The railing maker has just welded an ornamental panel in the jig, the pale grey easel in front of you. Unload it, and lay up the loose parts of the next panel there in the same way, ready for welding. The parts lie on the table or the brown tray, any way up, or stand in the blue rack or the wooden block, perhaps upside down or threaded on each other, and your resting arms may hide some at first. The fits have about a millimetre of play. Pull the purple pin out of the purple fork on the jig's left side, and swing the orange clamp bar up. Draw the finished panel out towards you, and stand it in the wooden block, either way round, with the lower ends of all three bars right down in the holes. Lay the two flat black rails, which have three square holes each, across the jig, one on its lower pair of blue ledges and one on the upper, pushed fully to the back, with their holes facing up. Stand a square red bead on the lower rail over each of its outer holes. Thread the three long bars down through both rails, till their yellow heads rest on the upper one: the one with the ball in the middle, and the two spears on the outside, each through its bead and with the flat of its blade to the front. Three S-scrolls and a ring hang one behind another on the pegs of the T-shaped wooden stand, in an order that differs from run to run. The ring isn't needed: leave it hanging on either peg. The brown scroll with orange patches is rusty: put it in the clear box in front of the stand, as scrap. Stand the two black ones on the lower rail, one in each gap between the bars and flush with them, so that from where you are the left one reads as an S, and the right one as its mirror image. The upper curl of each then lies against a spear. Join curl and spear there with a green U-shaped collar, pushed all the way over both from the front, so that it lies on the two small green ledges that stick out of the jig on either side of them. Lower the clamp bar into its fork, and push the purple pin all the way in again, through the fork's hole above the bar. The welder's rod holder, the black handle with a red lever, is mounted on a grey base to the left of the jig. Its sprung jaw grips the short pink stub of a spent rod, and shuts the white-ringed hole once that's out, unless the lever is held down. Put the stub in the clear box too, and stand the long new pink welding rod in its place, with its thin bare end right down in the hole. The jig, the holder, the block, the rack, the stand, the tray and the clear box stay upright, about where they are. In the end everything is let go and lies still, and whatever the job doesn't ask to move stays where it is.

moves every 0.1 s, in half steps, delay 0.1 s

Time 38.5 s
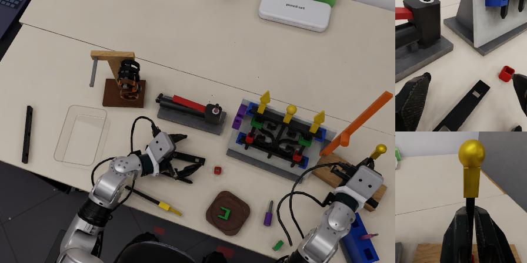C569 R595699309560515578580494440008e542705240 L498721321587534537543486411082e436707265

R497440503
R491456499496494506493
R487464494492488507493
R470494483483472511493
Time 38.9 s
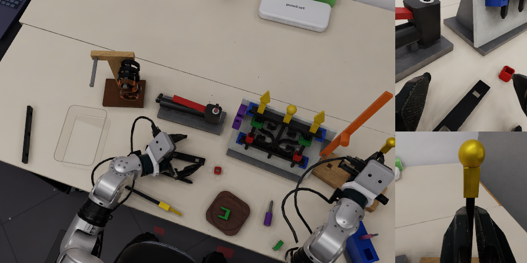C569 R596688308559515579580493441007e546701241 L498721321587534537543486411082e436707265

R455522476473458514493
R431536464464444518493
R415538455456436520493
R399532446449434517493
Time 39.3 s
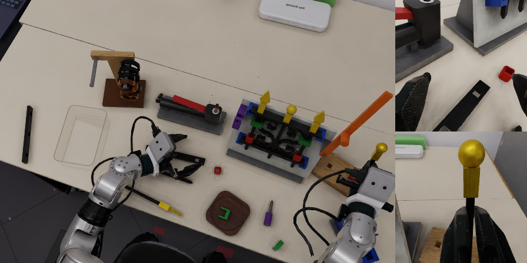C569 R587691302533534588594490469007e555696235 L498721321587534537543486411082e436707265

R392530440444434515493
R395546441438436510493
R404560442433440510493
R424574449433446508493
